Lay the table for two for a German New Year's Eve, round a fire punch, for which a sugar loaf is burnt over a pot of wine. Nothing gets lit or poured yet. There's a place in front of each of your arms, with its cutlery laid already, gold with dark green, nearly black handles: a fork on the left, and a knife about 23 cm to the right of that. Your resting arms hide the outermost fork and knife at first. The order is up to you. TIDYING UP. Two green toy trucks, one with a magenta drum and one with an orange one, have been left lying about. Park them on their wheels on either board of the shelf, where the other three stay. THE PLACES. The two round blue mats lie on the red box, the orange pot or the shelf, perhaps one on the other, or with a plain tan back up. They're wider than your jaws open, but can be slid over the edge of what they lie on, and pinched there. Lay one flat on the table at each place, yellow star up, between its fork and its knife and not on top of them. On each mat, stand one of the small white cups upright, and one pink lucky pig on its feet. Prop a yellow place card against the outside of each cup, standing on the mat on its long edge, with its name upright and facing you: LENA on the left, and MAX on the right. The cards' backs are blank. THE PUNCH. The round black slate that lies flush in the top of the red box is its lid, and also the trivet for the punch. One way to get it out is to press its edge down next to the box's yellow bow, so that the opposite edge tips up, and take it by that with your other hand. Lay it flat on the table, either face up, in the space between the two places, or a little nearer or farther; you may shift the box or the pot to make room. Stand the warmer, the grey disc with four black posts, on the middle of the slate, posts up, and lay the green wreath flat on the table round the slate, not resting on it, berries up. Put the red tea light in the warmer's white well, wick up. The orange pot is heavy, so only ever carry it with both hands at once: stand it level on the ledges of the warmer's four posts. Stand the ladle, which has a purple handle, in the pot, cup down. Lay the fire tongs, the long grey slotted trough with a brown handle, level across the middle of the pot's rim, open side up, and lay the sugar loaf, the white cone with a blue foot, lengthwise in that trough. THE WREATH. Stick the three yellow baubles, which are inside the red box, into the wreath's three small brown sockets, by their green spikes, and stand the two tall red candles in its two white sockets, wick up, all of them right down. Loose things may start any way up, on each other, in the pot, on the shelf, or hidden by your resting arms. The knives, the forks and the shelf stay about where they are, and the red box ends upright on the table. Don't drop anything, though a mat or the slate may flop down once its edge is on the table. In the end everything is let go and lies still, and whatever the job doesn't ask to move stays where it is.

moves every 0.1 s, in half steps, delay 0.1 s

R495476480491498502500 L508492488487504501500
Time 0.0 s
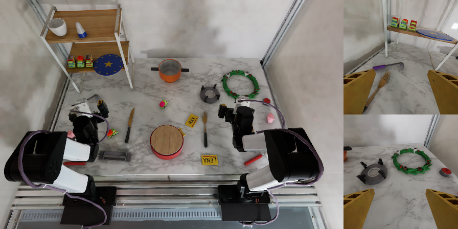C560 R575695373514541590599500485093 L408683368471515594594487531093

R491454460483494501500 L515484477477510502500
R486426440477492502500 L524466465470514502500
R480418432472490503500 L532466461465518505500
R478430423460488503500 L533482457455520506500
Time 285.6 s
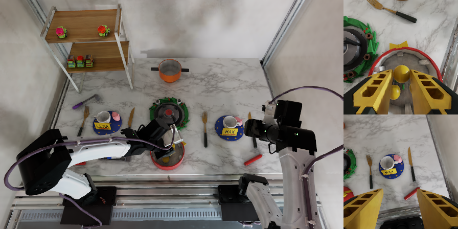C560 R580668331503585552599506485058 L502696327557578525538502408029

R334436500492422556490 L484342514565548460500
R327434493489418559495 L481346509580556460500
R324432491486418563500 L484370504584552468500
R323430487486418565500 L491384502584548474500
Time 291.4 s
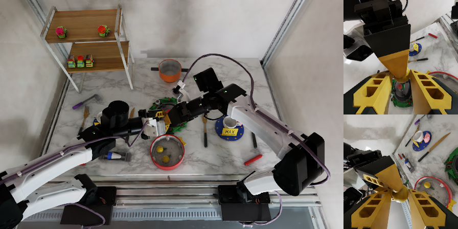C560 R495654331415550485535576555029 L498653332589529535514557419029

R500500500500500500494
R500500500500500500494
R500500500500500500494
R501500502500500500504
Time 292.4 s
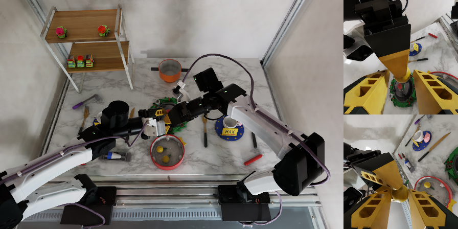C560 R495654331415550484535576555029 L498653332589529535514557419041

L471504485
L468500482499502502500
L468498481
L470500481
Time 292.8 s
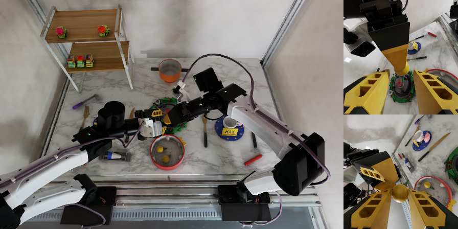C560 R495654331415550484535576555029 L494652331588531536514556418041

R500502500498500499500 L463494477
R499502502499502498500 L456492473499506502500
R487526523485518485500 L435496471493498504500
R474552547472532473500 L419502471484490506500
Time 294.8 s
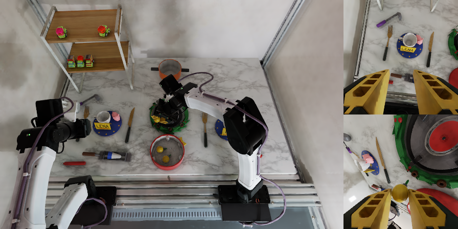C560 R483695354446584499582553479029 L412670333494584554599499513041

R505530497498504493500 L484486498499490504500
R502520499 L487484496499492502500
R500508500 L488484497499494502500
R500502500 L488484497499494502500
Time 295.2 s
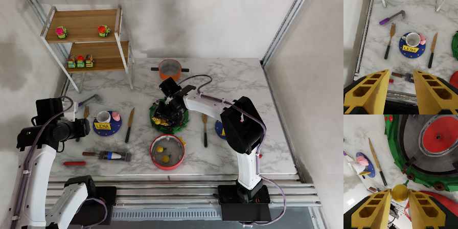C560 R484699353448586499583550477029 L411670333492584553599499517041

L492488498
L495496496
hold
hold
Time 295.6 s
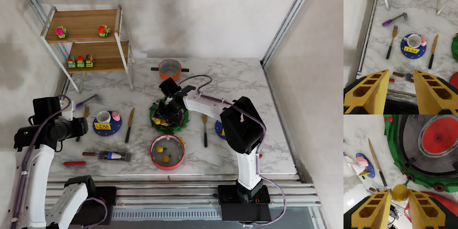C560 R484699353448586499583550477029 L410668333490584553598500519041

hold
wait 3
R499506498496500501500
R497512495491498504500
R497516497491498504500
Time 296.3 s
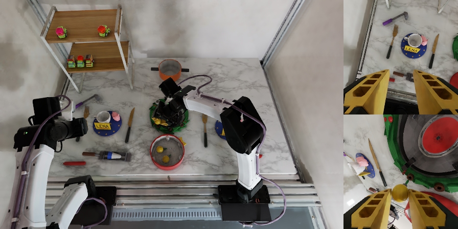C560 R484699353449586499584550477029 L409668333490584553598500519041

R496516499488500505500
R497510503493500504500
R496504505496500505500
R497504503
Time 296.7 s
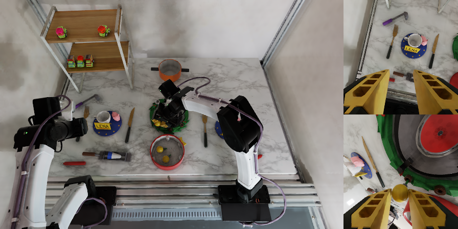C560 R484702353449586496584549476029 L409668333490584553598500519041

R497506503
R499506502
R500506500
hold
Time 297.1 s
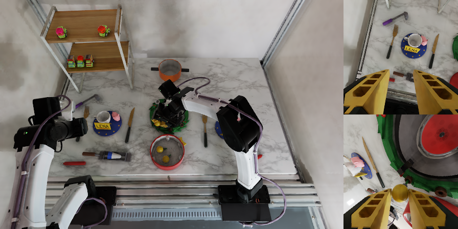C560 R483703353449586496584549476029 L409668333490584553598500519041

hold
hold
hold
hold
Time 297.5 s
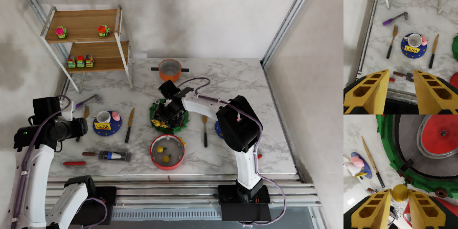C560 R483703353448585496583550476029 L409668333490584553598500519041

hold
hold
hold
hold
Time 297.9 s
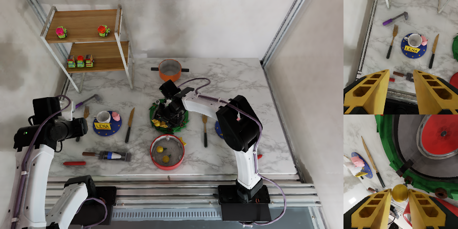C560 R483703353447585495583550475029 L409668333490584553598500519041

R500504500
R500510500
R500516500
R500518500
R499512502
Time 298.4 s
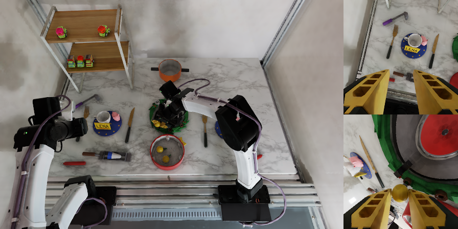C560 R483705352447585495583550475029 L409668333490584553598500519041

R499504502
hold
hold
hold
R501498502502500499529
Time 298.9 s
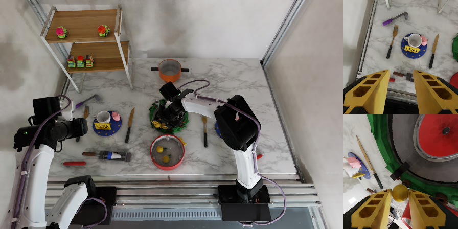C560 R483706352447585494583550475029 L409668333490584553598500519041

R502500501501500498529
R518472503502500499518
R534444505504500499500
R535430508506498500500
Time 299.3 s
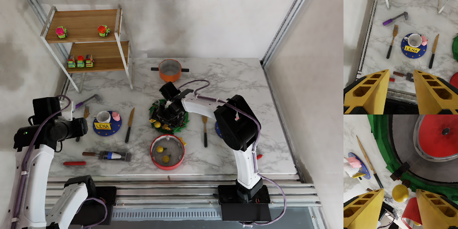C560 R484706353447585495583550475057 L409668333490584553598500519041

R531414509510496503500
R526414495515486500500
R524422482520476497500
R521438464531458492500
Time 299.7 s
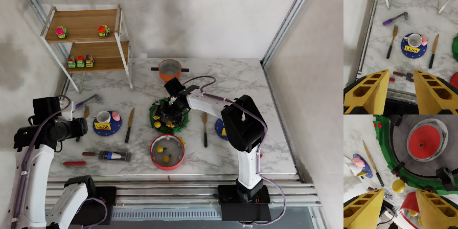C560 R488701354448585496583550477057 L409668333490584553598500519041

R520454452541444487500
R520468437547434482500
R517480424547426480500
R519482420550420479500
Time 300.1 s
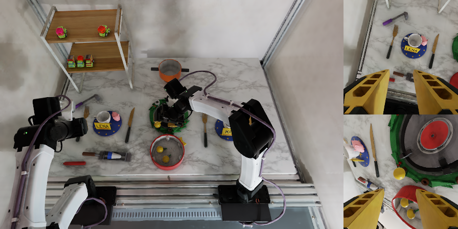C560 R490697347451587497587549506057 L409668333490584553598500519041

R523478426552418479500
R523472426555412480500
R521468425557408481500
R519476426555408480500
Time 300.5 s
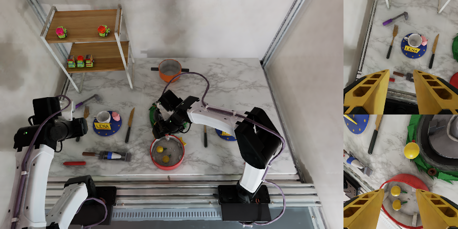C560 R491697334459591498579536550057 L409668333490584553598500519041

R515482432553412482500
R513498454540438484500
R510510478528462489500
R508502500520482495500
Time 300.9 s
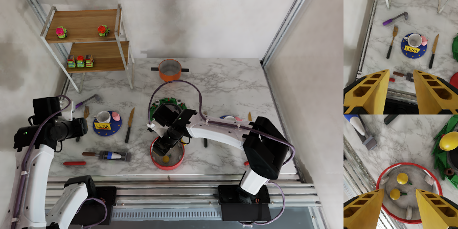C560 R491698322466594499554520582057 L409668333490584553598500519041

R504492509517490499500
R499484512514494502500
R497482510512494501500
R500482508512496501500
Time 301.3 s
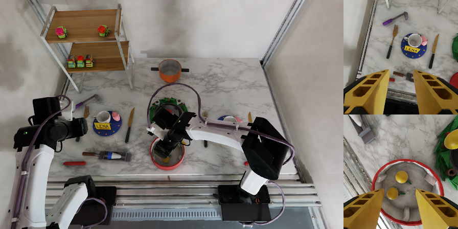C560 R492700322468595501550517585057 L409668333490584553598500519041

R500482508510496501500
R498482506510498501500
R499482504508498502500
R497484503
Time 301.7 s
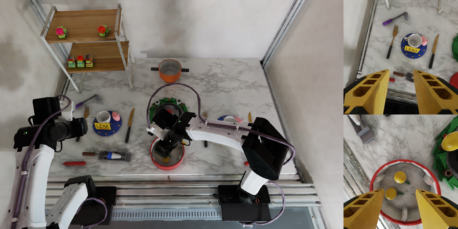C560 R492699323468595504549513586057 L409668333490584553598500519041

R499490502
hold
hold
hold
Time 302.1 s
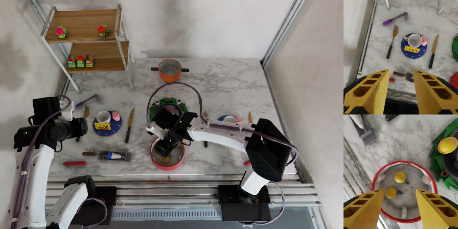C560 R492697323467594505548512587057 L409668333490584553598500519041

R493516502498500499494
R486534504498500501494
R482546503499500502490
R480560503498500499493
R486566498495500496500
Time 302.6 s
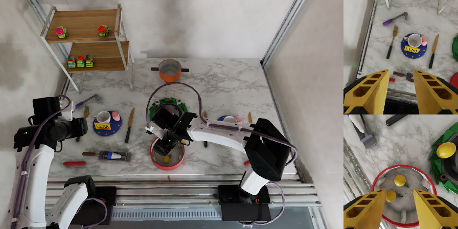C560 R490699324465593507548512587047 L409668333490584553598500519041

R486564498495502496500
R488554499495502496500
R490550497495502496500
R495542496495502495500
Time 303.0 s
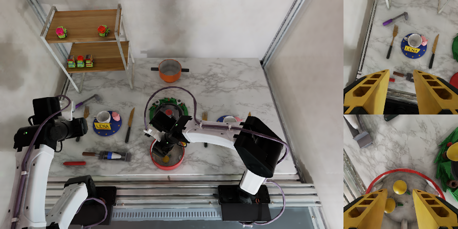C560 R488704324465594506547512588045 L409668333490584553598500519041

R499536496495502495500
R503532497495504495500
R504530495495504495500
R505530495495504495500
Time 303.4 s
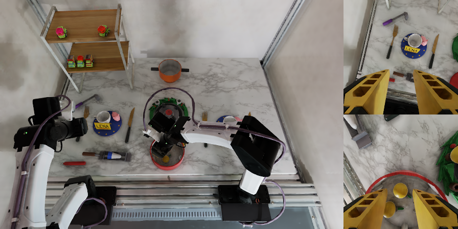C560 R487705324465593506547512588045 L409668333490584553598500519041

R505530495493504494500
R507528496495504495500
R505518497
R502506499
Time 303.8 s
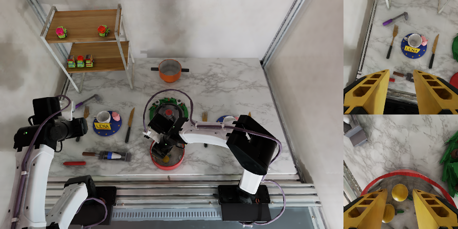C560 R488709324467594505548512587045 L409668333490584553598500519041

hold
hold
hold
hold
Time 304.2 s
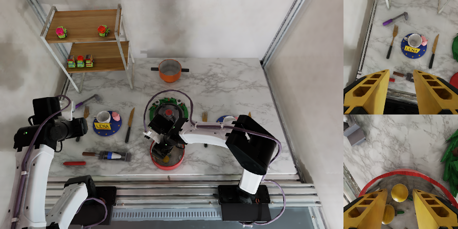C560 R488709324467594505549512587045 L409668333490584553598500519041

R500500500500498500494
R500500500500498500494
R500500500500498500488
R500500500500498500488
R500500500500498500488
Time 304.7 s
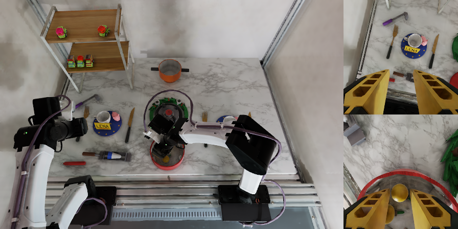C560 R488709324467594505549512587033 L409668333490584553598500519041

R500500500500500500488
R500500500500500500494
R500500500500500500494
R501500498498500499494
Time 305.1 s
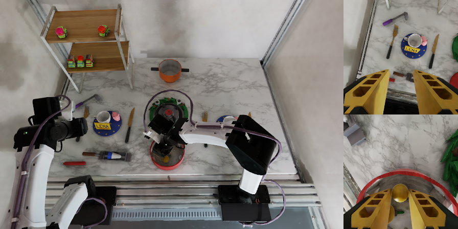C560 R488709324467594505549512587029 L409668333490584553598500519041

R502500499498500499504
R501472498
R500444500
R500448500
R498456501
R500466500
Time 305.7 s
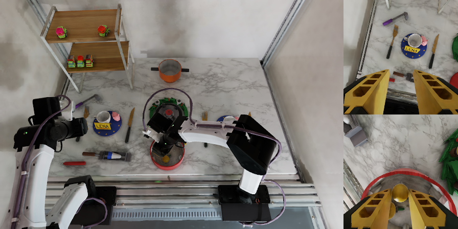C560 R488707324468595504549512586029 L409668333490584553598500519041

R500468500
R499468502
R498466501
R498466501
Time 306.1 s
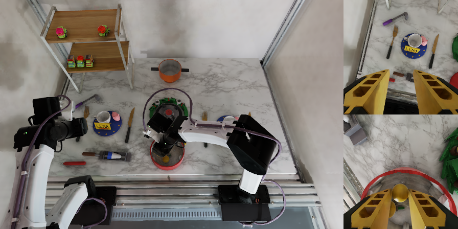C560 R488707324469595504549513586029 L409668333490584553598500519041

R495468503503500505500
R495474505503500505500
R497486503
hold
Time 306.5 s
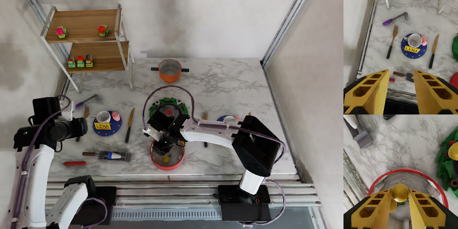C560 R488703324467594505549512586029 L409668333490584553598500519041

hold
hold
hold
R504468499502496501500 L532494505513532506500
R507436498503492503500 L564488508524562509500
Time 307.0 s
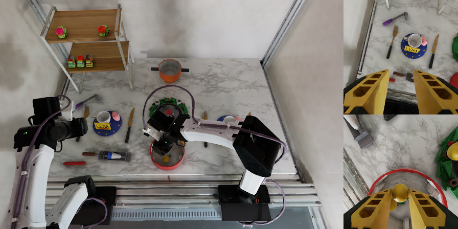C560 R488703324468595504549512587029 L409668333490584554598500518041

R515402506504484509500 L592484505533590516500
R521384512504476514500 L611488498536606519500
R534378514508464515500 L615488497541610524500
R541380510510454515500 L616490495544612527500
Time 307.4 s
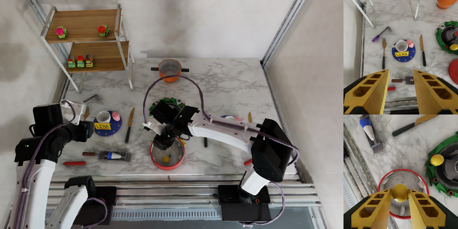C560 R489687326462592507542511590029 L420664334506574567598507483041

R543380504515446515500 L616486495550610529500
R539378503518444516500 L614480495556608529500
R530390502518448516500 L614476493565606529500
R525406499517454513500 L614476493568604530500
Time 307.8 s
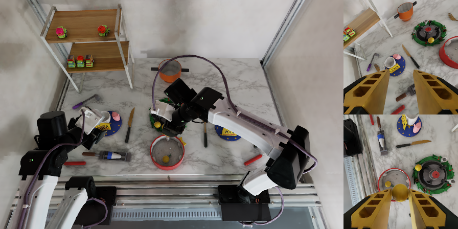C560 R495665331452587508522503598029 L435661333533559574576529442041

R516436494510464509500 L617472490577602530500
R509460492507474506500 L617468490582600527500
R503482488501482504500 L615466485590596526500
R499494489497488503500 L613462484595594523500
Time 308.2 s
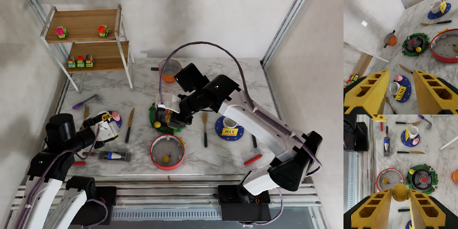C560 R498654333447584508506495600029 L453657332564539566533564430041

R496494493497492503500 L612462480600592520500
R495494496496494505500 L610462479603588519500
R493494496496496505500 L607464476606582514500
R493498496496498505500 L603464473607578510500
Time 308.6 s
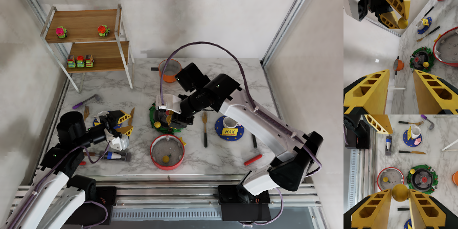C560 R499654332447585506504495600029 L467653331583523551504589454041

R492498498 L595474479588562504500
R494498498 L587482485568548501500
R496500501 L572492487544530498500
L559496490526518497500
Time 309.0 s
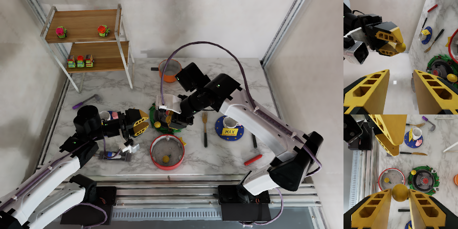C560 R498653331446584504502496600029 L484652331595512528490599490041

L534492489518510497500
R499500504 L518492495511504497500
R499500504 L506496500506500500500
R499500504 L504500499
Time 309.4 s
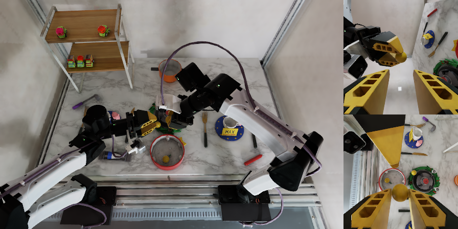C560 R498653331445584504502496600029 L488651329597509524492600496041

L505504497
L505504497
L505504497
L502502499
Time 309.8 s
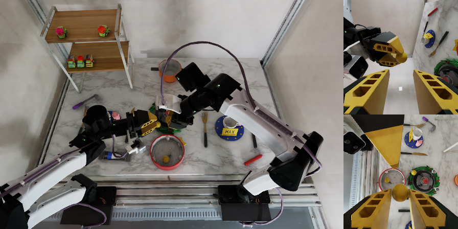C560 R498653331445584504502496600029 L488651329597509524491600497041

hold
hold
hold
L525498507501498498500
L549494516
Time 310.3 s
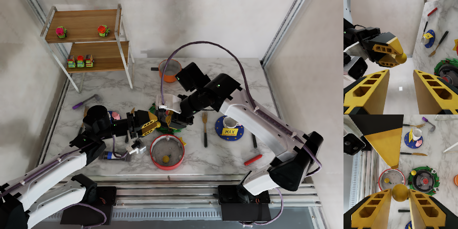C560 R498653331445583505502496600029 L488651329597509525491600498041

L557492518
L547486524502496494500
L534484520502494494500
L531488515500496494500
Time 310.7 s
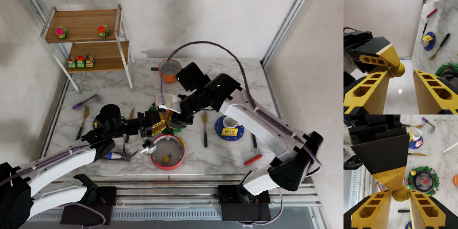C560 R498653332445583505503496600029 L497653330597511523489599498041

L520490510
L510492507
L505490504
L504490501
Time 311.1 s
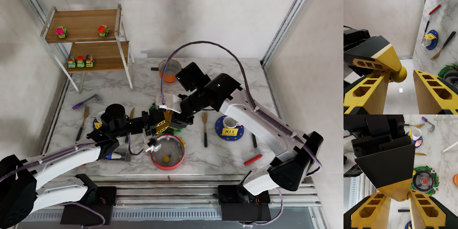C560 R498653332445584505503496600029 L500653332596510525490599499041

L504490501
L502490501
L502490501
L502492501
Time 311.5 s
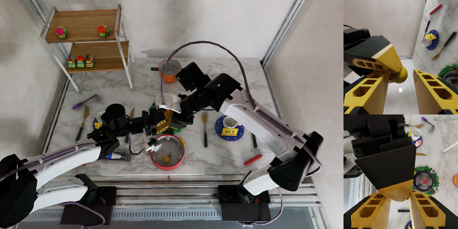C560 R498653332445583505503496600029 L500652332596509525491600498041

hold
hold
hold
L500502500499500502494
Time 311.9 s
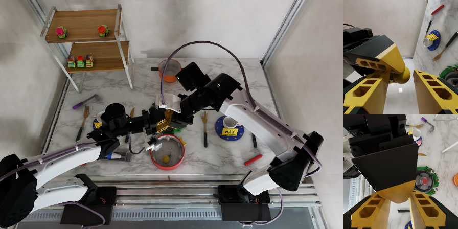C560 R498653332445583505503496600029 L501651332597508525492600497041

L500502500499500502494
L498502499499500502488
L498504499499500502488
L498504499499500502488
